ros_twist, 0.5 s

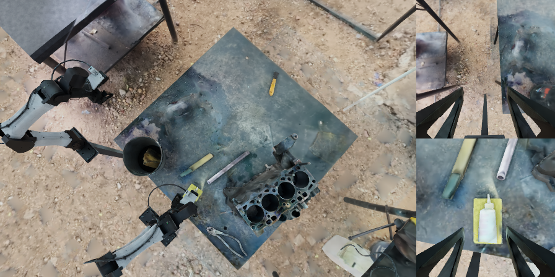R 218 -325 75, 43 11 -90, 19 -98 -2, 71. L 324 299 263, 53 0 -85, -1 -100 0, 74. Camera 377 -316 1249, 11 11 -99, 70 -72 0

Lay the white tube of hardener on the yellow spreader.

right_twist: {linear: {x: 0.005, y: -0.012, z: 0.170}, angular: {x: -0.02, y: 0.05, z: -0.10}}
right_gripper: {position: 0.071}
left_twist: {linear: {x: 0.000, y: 0.000, z: 0.000}, angular: {x: 0.00, y: 0.00, z: 0.00}}
left_gripper: {position: 0.073}
